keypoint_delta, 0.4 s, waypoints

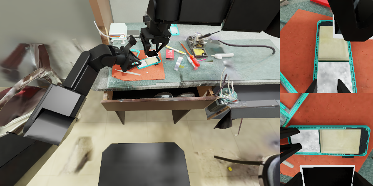R 50 342 403, -10 99 -3, 93 10 36, 52. L -9 401 398, 76 55 34, 40 1 -91, 22. Base. Camera 429, 0 87 49, 100 0 0

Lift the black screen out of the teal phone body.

R523475496450471500437502490 L500498499496504501501505493 B500500500
